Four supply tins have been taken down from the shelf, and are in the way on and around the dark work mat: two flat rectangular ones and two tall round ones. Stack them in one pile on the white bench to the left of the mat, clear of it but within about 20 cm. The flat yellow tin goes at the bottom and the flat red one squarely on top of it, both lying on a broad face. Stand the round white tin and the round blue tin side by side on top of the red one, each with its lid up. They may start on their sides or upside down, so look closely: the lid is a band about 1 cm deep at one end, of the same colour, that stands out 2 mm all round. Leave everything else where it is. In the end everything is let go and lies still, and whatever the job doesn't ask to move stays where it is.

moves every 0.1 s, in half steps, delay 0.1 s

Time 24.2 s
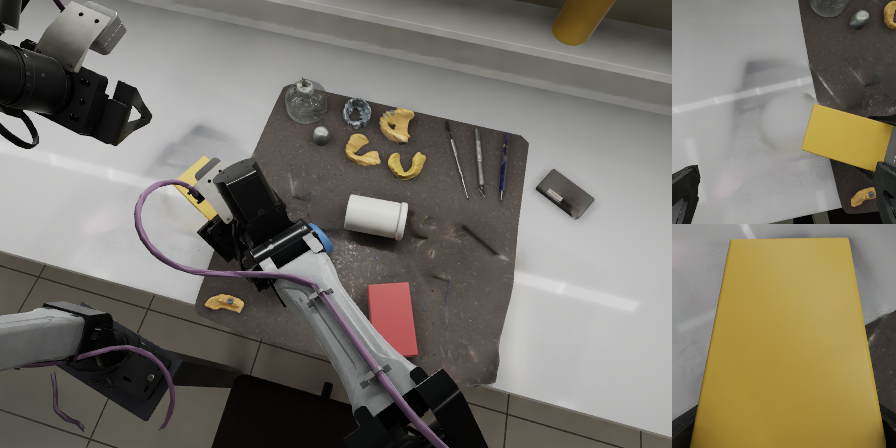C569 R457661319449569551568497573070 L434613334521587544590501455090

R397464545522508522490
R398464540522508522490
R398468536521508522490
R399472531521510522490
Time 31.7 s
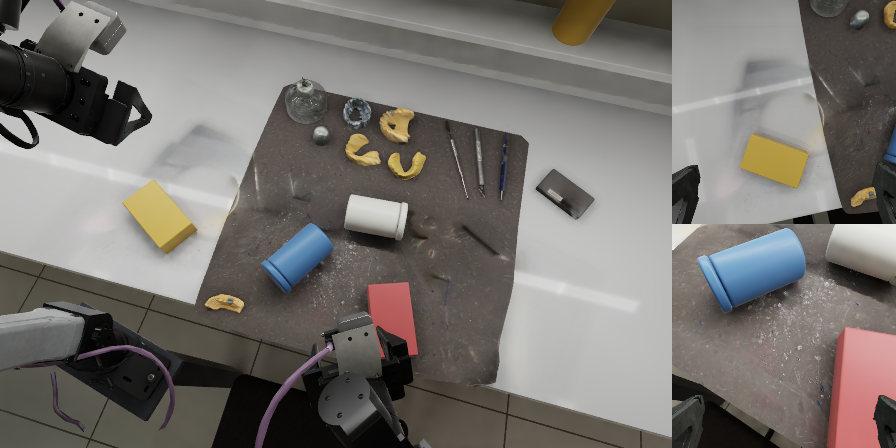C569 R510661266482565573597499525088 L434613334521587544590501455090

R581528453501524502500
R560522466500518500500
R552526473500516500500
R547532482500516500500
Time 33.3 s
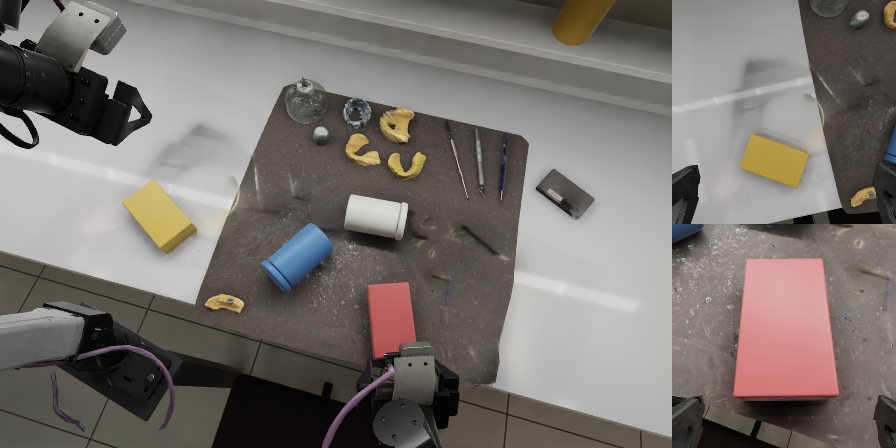C569 R528673261496566575600499506088 L434613334521587544590501455090

R499502496
R500502494
R500504494
R500502494
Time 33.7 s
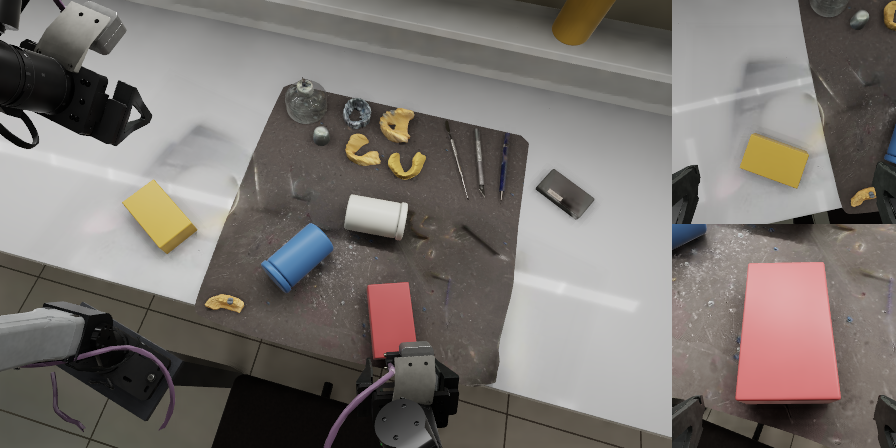C569 R528674260495565575600499507088 L434613334521587544589501455090

hold
R498494501
hold
hold
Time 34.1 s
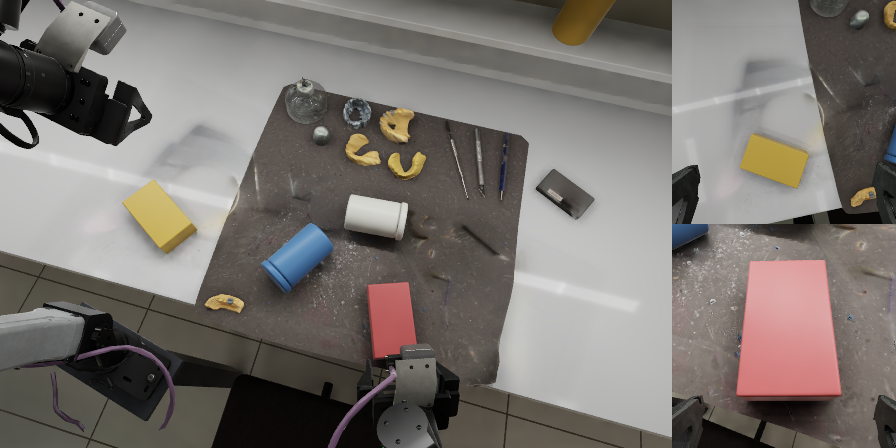C569 R528673260494565576600500507088 L434613334521587544589501455090

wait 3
R500516511
R498528524
R497540533
R494532536
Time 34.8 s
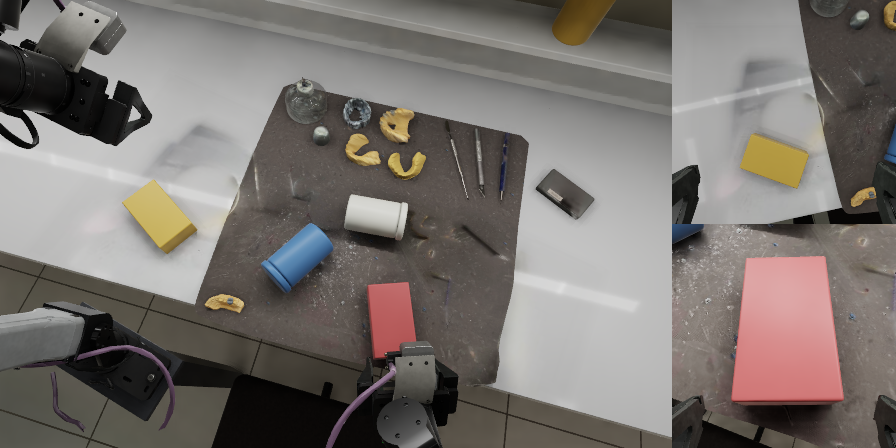C569 R529679262496567574600499506088 L434613334521587544589501455090

R490516537508498504500
R490500533510498503500
R491498529510498503500
R492500526507498502500
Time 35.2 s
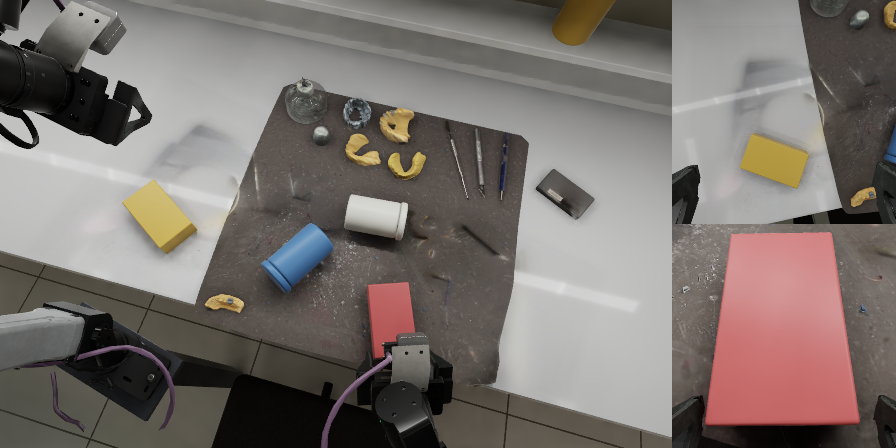C569 R528682265496566575600499506088 L434613334521587544589501455090

R494506525
R495508523
R494504525
R491502529505498502500
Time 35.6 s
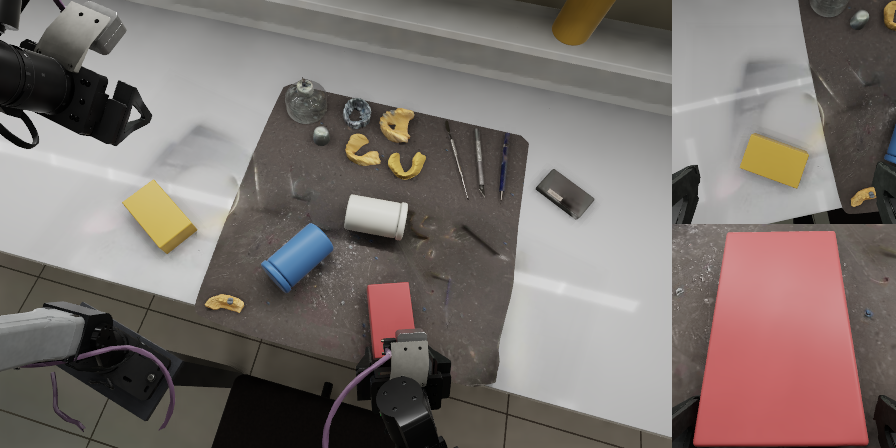C569 R528685266496567574600499507088 L434613334521587544589501455090

R490500527505498502500
R491496522
R493494517
R495494515
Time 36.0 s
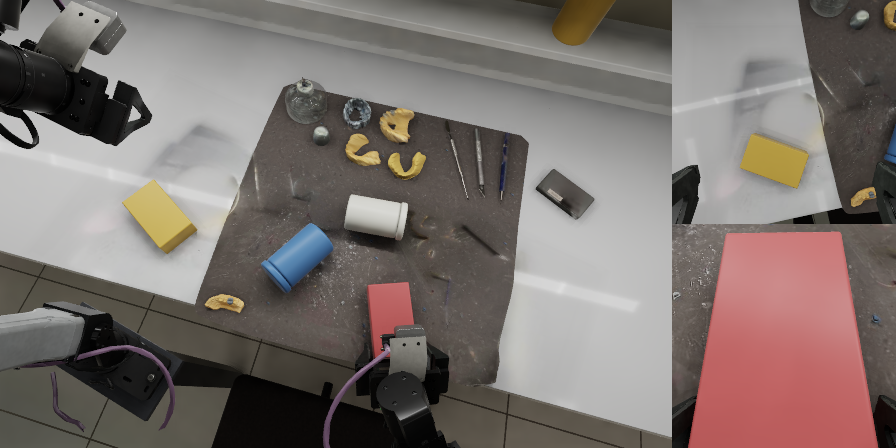C569 R528686268495566575600500507088 L434613334521587544589501455090

R496496512
R495498510
R497498510
R498500507
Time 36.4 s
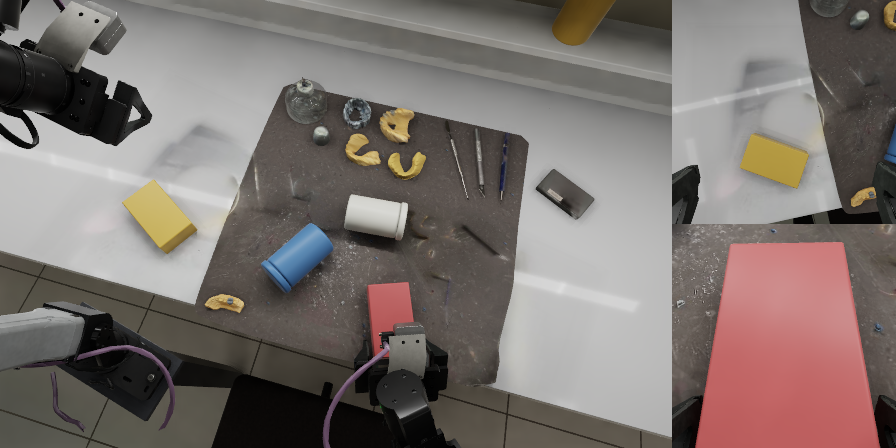C569 R527685270494565576600500507088 L434613334521587544589501455090

hold
hold
hold
hold
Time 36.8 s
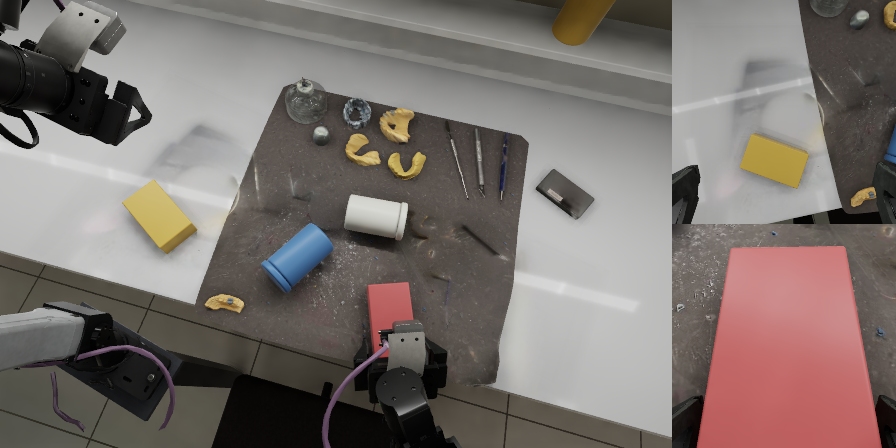C569 R527685270494565576600500507088 L434613334521587544589501455090

R500500500500500500469
R500500500500500500469
R500500500500500500483
R500500500500500500488
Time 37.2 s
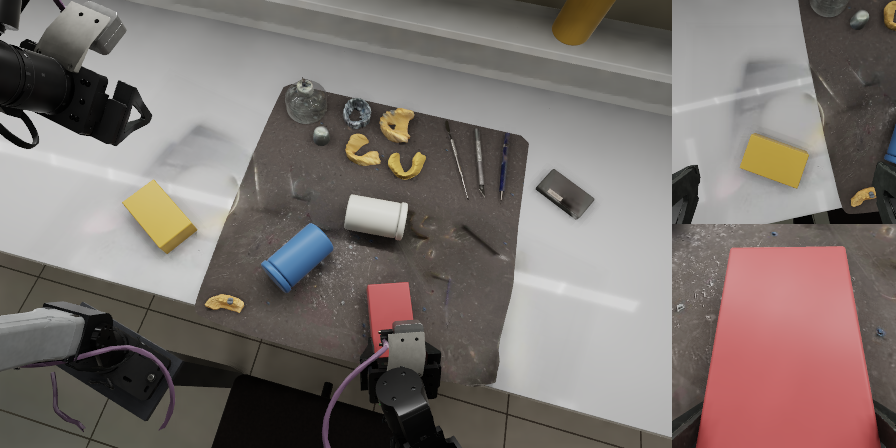C569 R527685270494565576600500508070 L434613334521587544589501455090

R500500500500500500488
R500500500500500500488
R495474517512502504490
R489450536524504508490
R481410543524502508490
R474374547524502508490
R455348548520498508490
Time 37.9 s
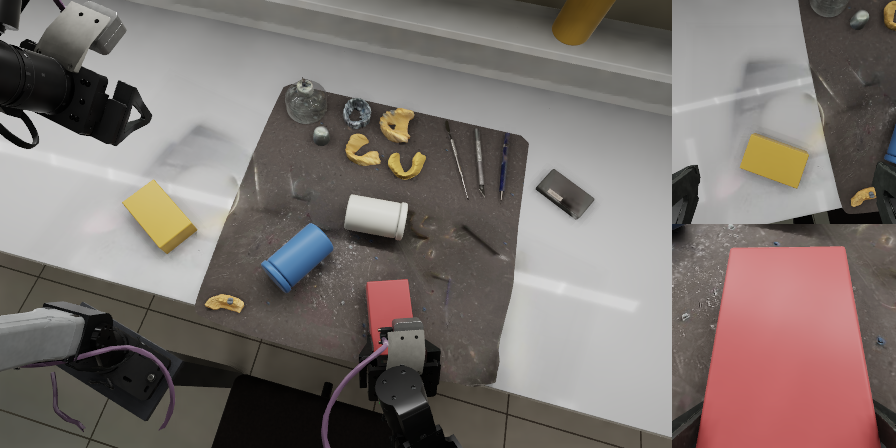C569 R526679273493561579600502508070 L434613334521587544589501455090

R446352538512494504490
R438398522500492500490
R440438510492492496490
R439462509492492496490
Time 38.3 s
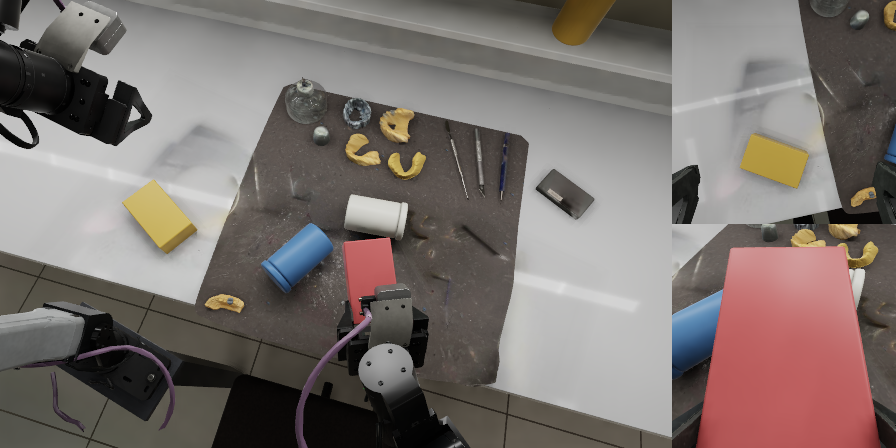C569 R515658281486555582599504514070 L434613334521587544589501455090

R436464516497494497490
R430462524500494500490
R428452530503494503490
R425446535506494504490
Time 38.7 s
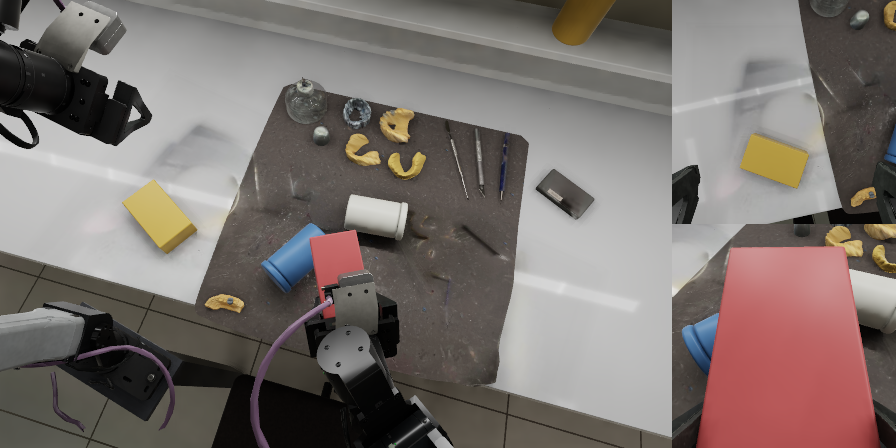C569 R504655283482559578598502521070 L434613334521587544589501455090

R423446535508492504490
R421450536508492504490
R421452536508492504490
R422454538508490504490
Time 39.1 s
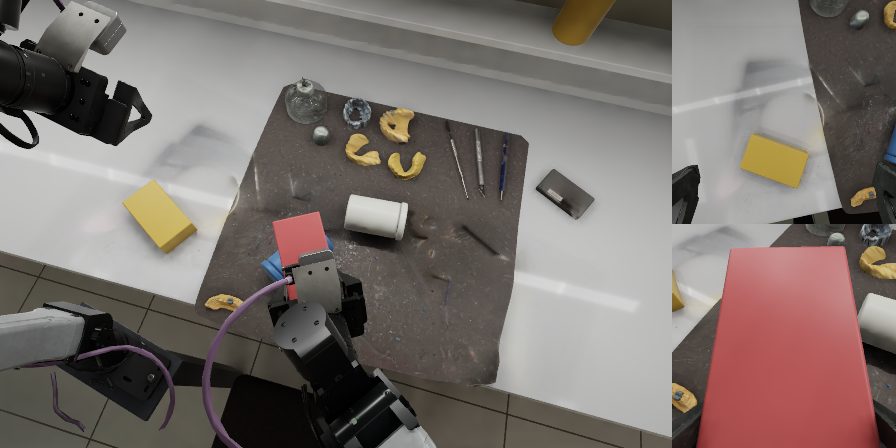C569 R491651289477559577596503527070 L434613334521587544589501455090

R420452539508490504490
R416454540508488504490
R415456541508486504490
R412460539506484504490
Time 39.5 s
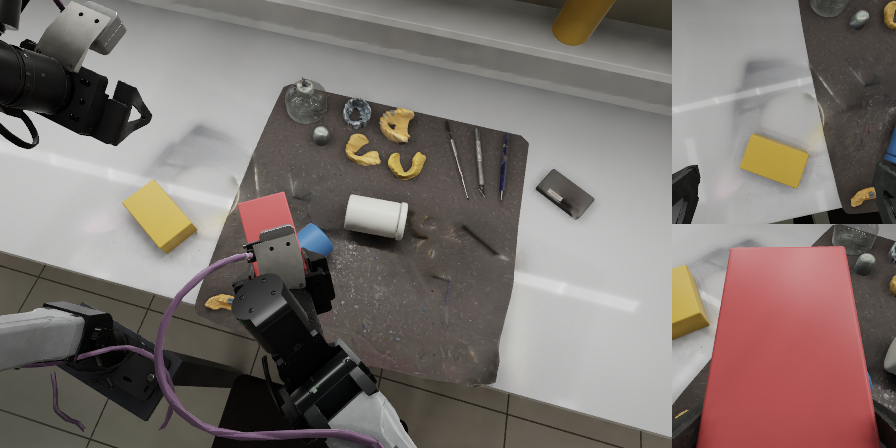C569 R480648295473559576595502532070 L434613334521587544589501455090

R413462537506484504490
R411464536506484504490
R408466534508482504490
R408468532508482504490
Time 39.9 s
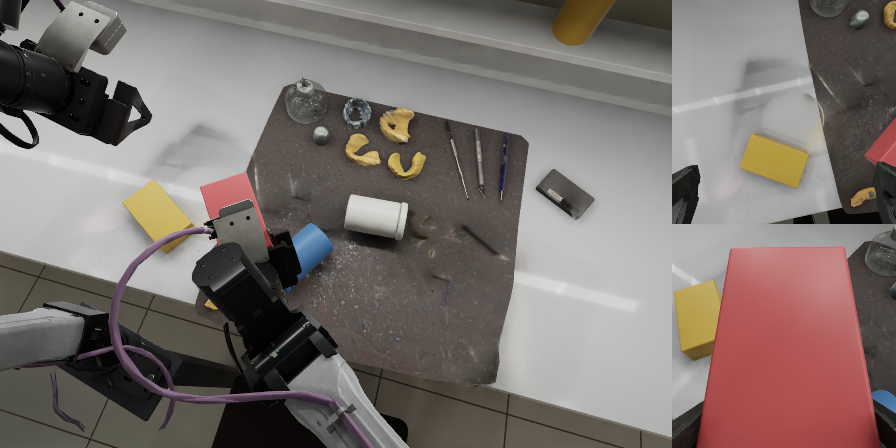C569 R467646302467559574592503539070 L434613334521587544589501455090

R408470532508482504490
R407472531508482504490
R407474531508480504490
R407478531508480504490
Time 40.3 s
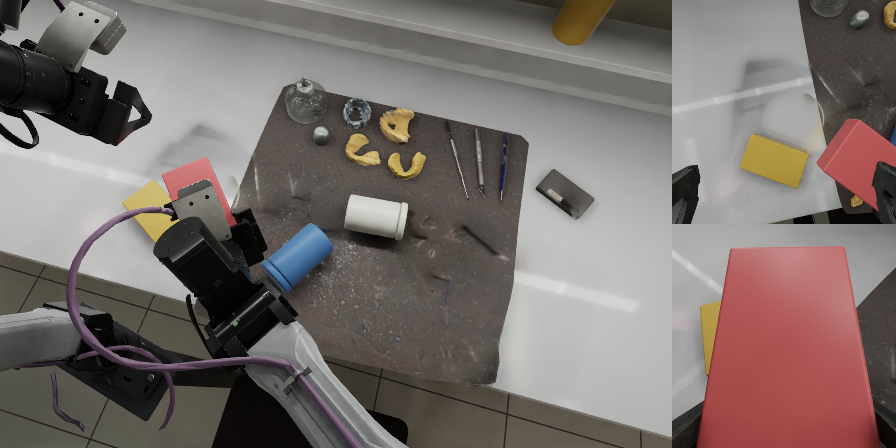C569 R454647309461558571588502547070 L434613334521587544589501455090

R409480532508480504490
R410482534508478504490
R410486534508478504490
R412490533508476504490
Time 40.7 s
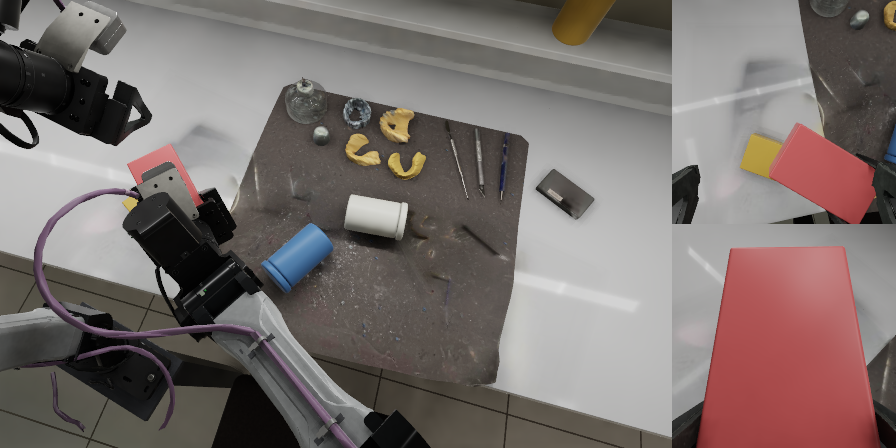C569 R442649316455557568584501555070 L434613334521587544589501455090

R414496532508476504490
R418508527508474504490
R424518525507474502490
R443536514505480502490
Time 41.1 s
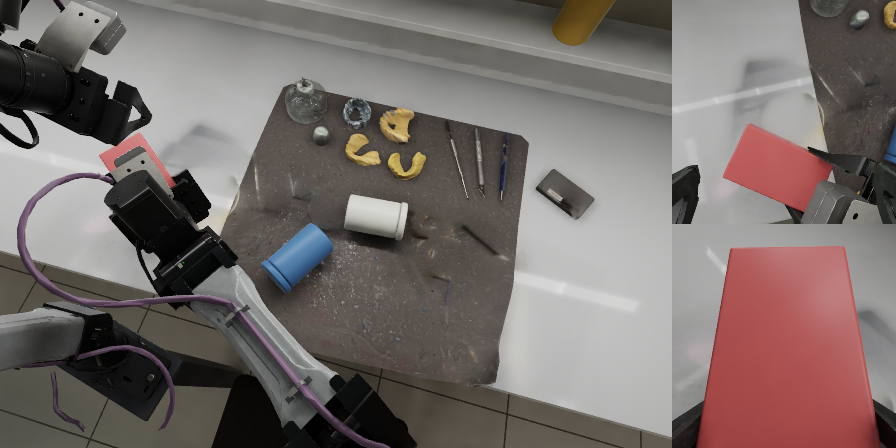C569 R430654323448556564578500563070 L434613334521587544589501455090

R462548507505486502490
R478548497503490501490
R481542500504494505490
R486534496503496503490
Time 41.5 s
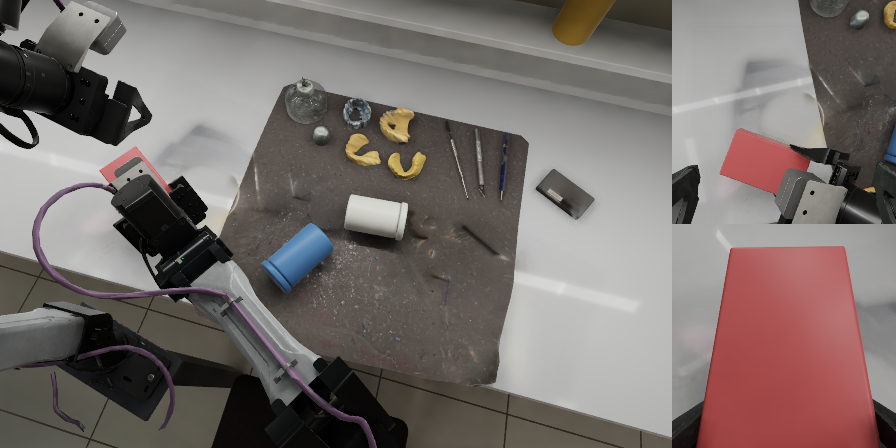C569 R428666323446560560574500567070 L434613334521587544589501455090

R490528495501498502490
R490516495501498502490
R490508497501498502490
R492508494
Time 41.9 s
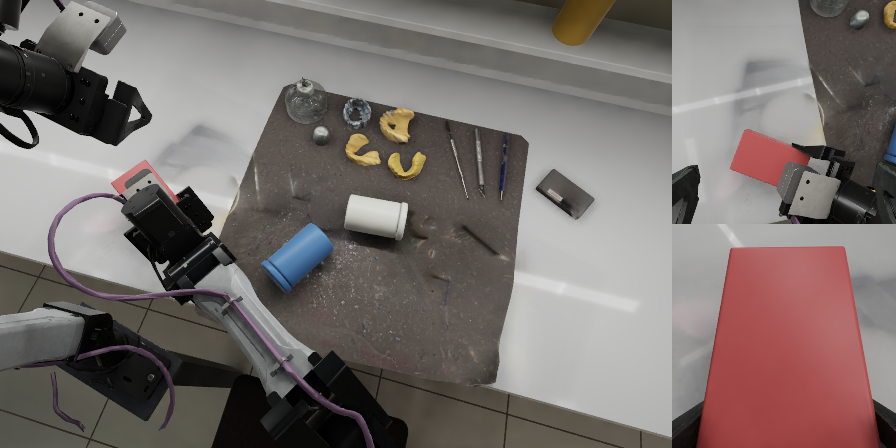C569 R429672322448563558574500567070 L434613334521587544589501455090

R494510494500498500490
R493512492
R492506494500498500490
R492500494
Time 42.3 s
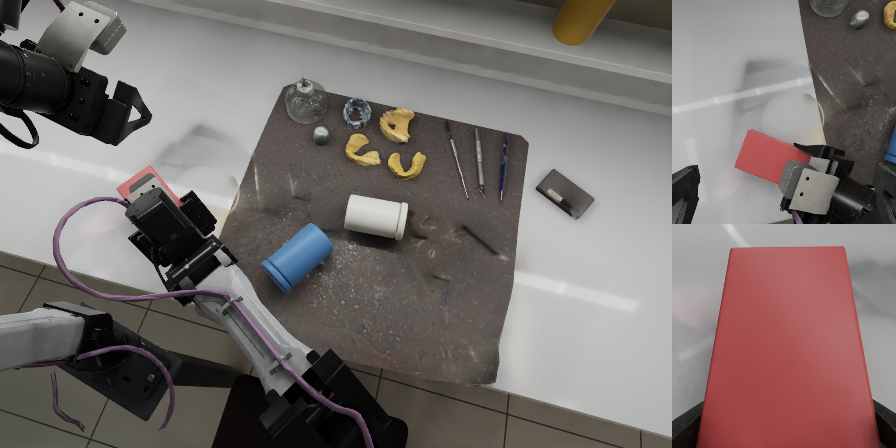C569 R429675321449565557574500567070 L434613334521587544589501455090

R492502496500498500490
R494504494
R494506494498498501490
R494506494
R494506494
R493506492
R493506492
R493506492
R494506494
R494506496
R496506495
R496506495
R496506495
R496506495
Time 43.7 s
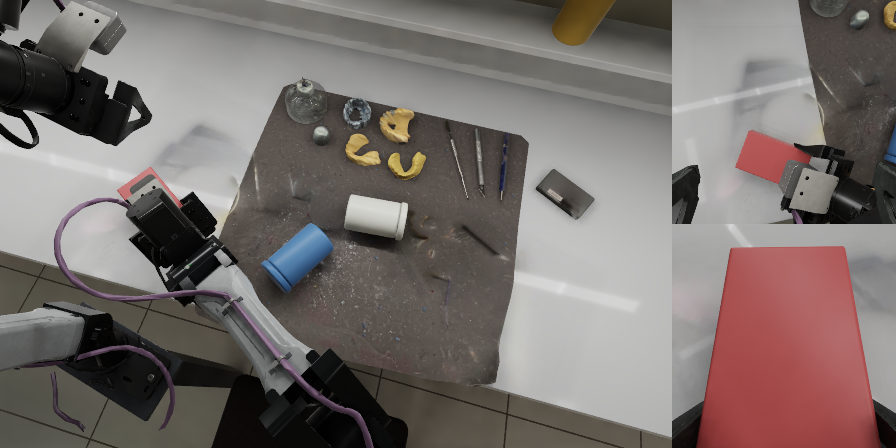C569 R429676321449565556574500567070 L434613334521587544589501455090

R497506497
R499504496
R499506496
R499506496
R499506496
R499504496
R499504496
R499506496
R499504496
R499504498
R501504497
R502504499
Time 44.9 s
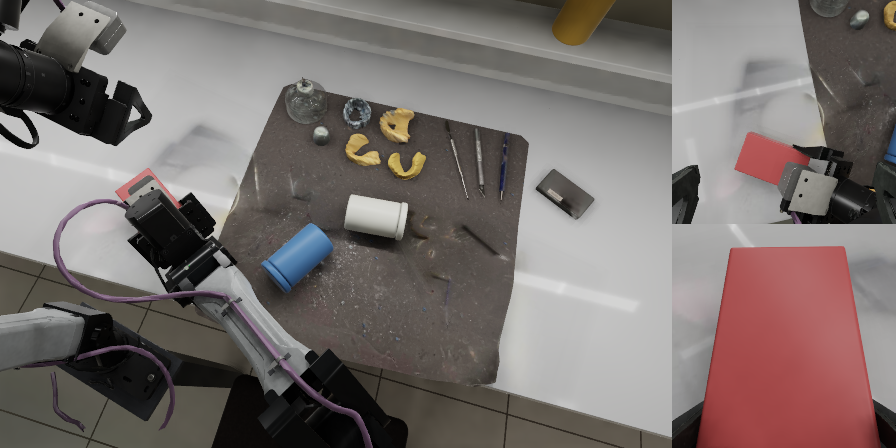C569 R429676320448565556573500568070 L434613334521587544589501455090

R503504501
R502504499499500498520
R502504499499500498520
R503504501499502498515
R506498504
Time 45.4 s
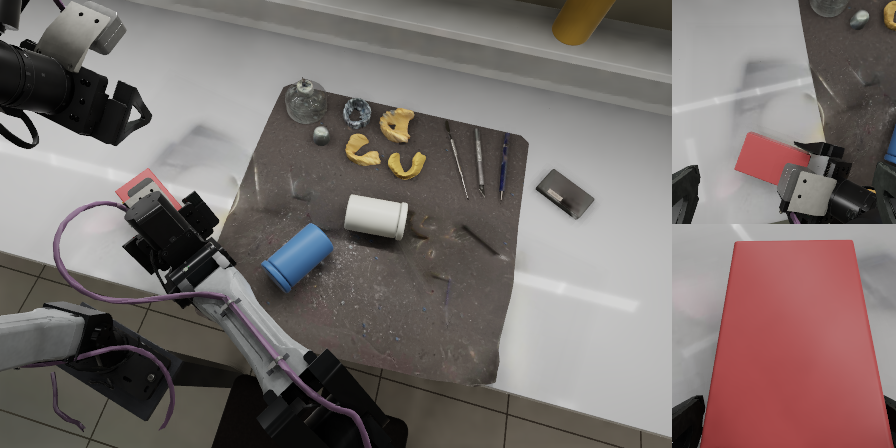C569 R428677319448565555573500569088 L434613334521587544589501455090

R509492507
R509492507
R515480501
R520468491
R524454483
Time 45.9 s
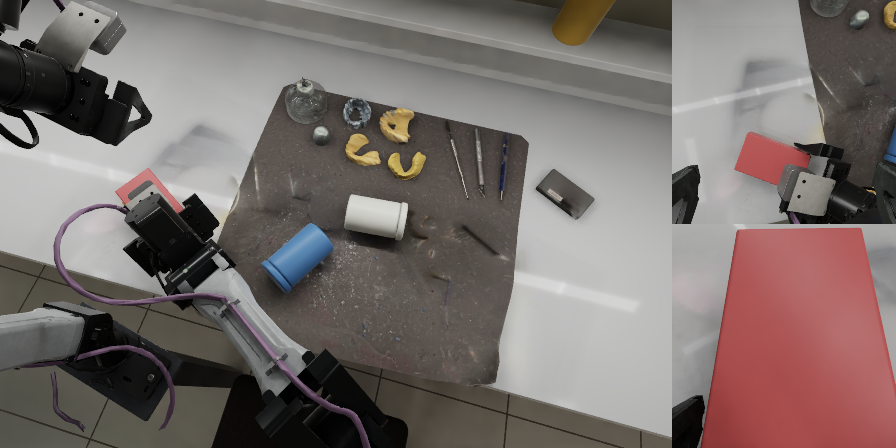C569 R429682317450569553573500569088 L434613334521587544589501455090

R521414486506502506500
R513376495513502512500
R511364496516502516500
R521364488514504514500
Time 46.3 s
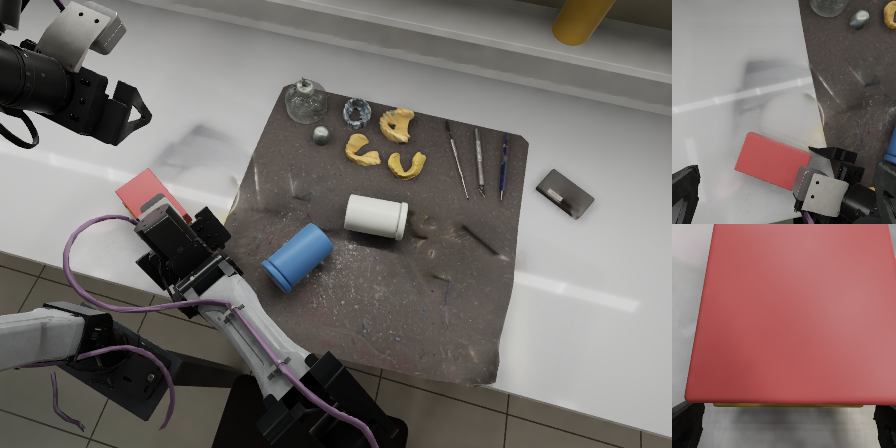C569 R434678313451571551573501569088 L434613334521587544589501455090

R534372482509506514500
R526396489507506513500
R534404499500516517500
R545416508490528520500
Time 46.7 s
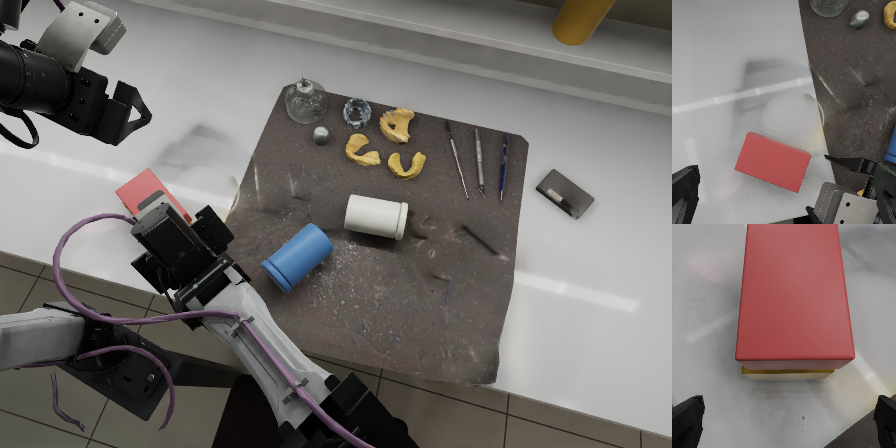C569 R437667309450569552574503567088 L434613334521587544589501455090

R562430508480536522500
R570430513474542522500
R570432513474544522500
R567438510472544523500
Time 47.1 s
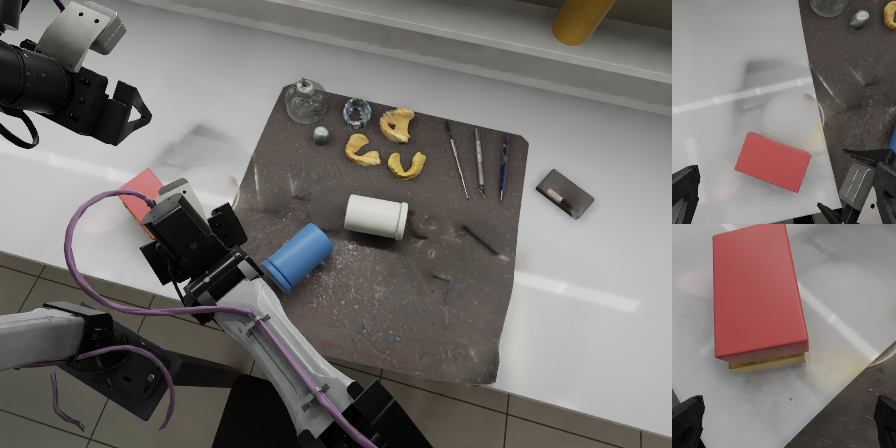C569 R446664311455573552585516551088 L434613334521587544589501455090

R566440507473544524500
R566438507474546524500
R568436508474546524500
R570438507474546524500
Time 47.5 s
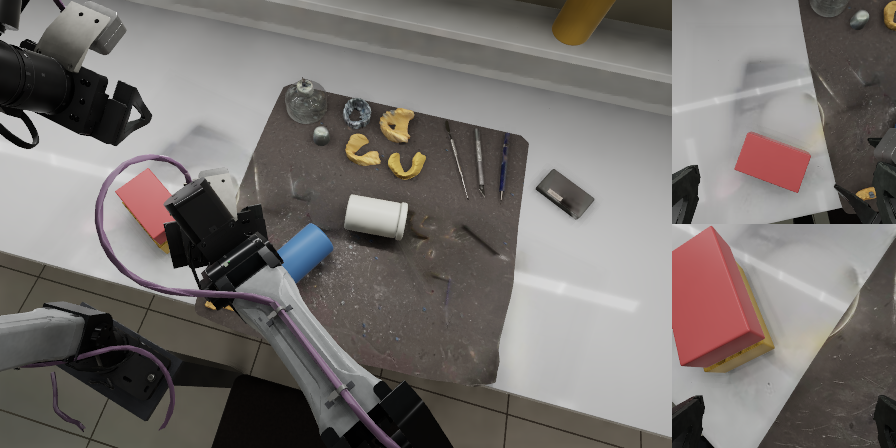C569 R456662312461577550592529527088 L434613334521587544589501455090

R572444506473544524500 L516514486500504500500
R572442506474544524500 L531530472503508501500
R572442506474544524500 L543544459503510501500
R572438506474544524500 L547544458506510500500
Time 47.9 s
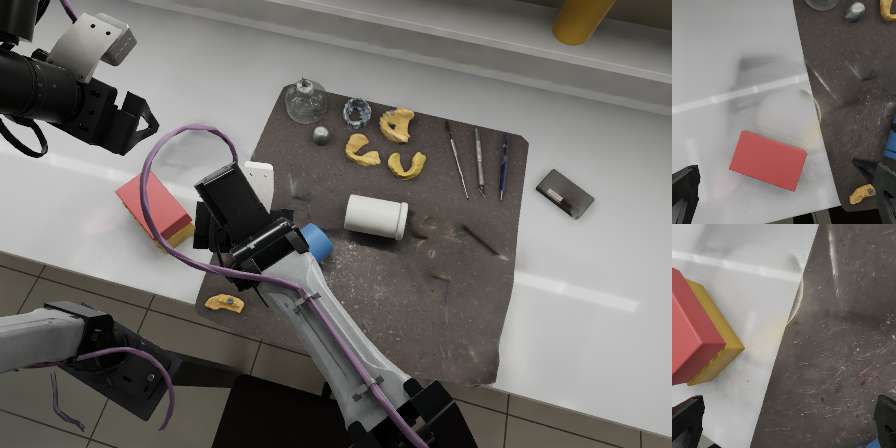C569 R467662314466582546592538499088 L438618329522588541587501451090

R570436507477544525500 L544540463508506499500
R572436506477542525500 L544542468510504499500
R571438503477542525500 L544542468509504497500
R571440503476542523500 L542542468509502497500
